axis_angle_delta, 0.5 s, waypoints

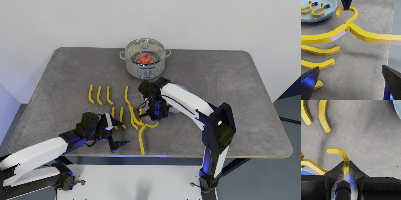R 252 -85 112, -3 -1 -100, 39 -92 0, 5. L 192 63 99, 28 -79 -55, -94 -34 0, 88. Camera -151 -42 852, 57 -1 -82, 0 -100 2

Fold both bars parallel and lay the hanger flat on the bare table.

right position: 0.0 0.1 0.0; rotation: 0.04 -0.08 -1.00 1.3; gripper: 0.0
left position: 0.8 -1.6 0.8; rotation: -0.79 -0.40 0.46 4.1; gripper: 8.8
